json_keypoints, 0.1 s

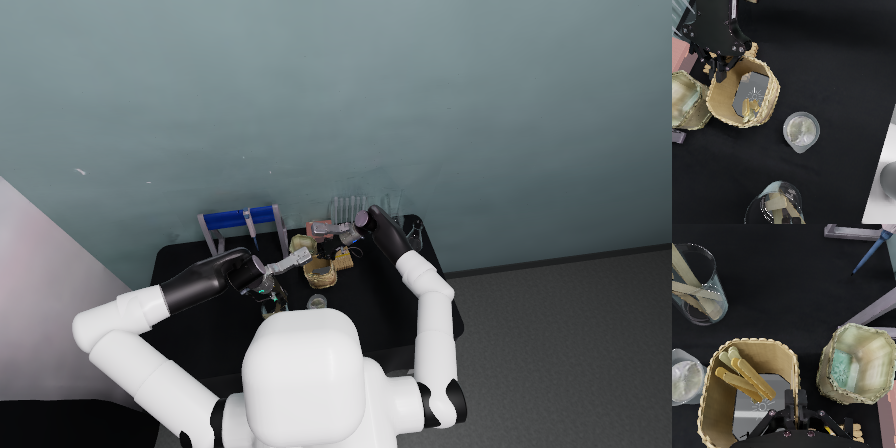R 563 -7 169, 1 69 -72, 99 8 9, 3. L 379 116 244, 22 -25 -94, -90 -43 -10, 1. Camera -111 -24 1213, 62 -4 -79, -8 -100 -1
{"right": {"points": [561.4, -89.8, 255.6, 551.0, -8.1, 167.6, 574.2, -6.3, 169.6]}, "left": {"points": [352.3, 145.8, 357.1, 369.5, 111.5, 243.0, 388.7, 120.7, 245.1]}}

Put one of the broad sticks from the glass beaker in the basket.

{"right": {"points": [561.4, -89.9, 255.7, 552.8, -8.0, 167.8, 572.7, -6.5, 169.5]}, "left": {"points": [355.7, 137.4, 403.6, 375.4, 103.0, 289.9, 393.3, 111.7, 292.2]}}
